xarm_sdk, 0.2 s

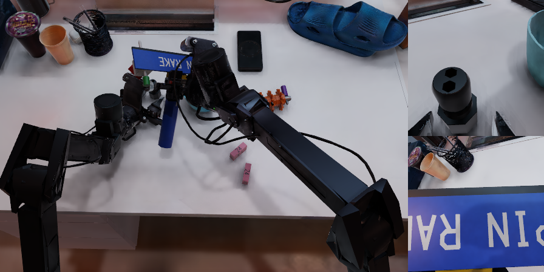R 481 100 190, 60 60 -53, 31 -79 -53, 34. L 557 187 15, 83 -40 -38, -43 -90 0, 49. Camera 17 -3 843, 46 5 -89, 5 -100 -3
right.set_servo_cartesian([481.4, 99.9, 189.5, -135.2, -41.1, -11.5])
right.set_gripper_position(333)
left.set_servo_cartesian([557.0, 186.5, 15.5, -179.9, -67.6, -25.7])
left.set_gripper_position(473)

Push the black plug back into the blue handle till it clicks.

right.set_servo_cartesian([481.3, 99.9, 189.4, -135.2, -41.1, -11.6])
right.set_gripper_position(225)
left.set_servo_cartesian([570.0, 183.3, 11.7, -181.6, -67.8, -23.7])
left.set_gripper_position(482)
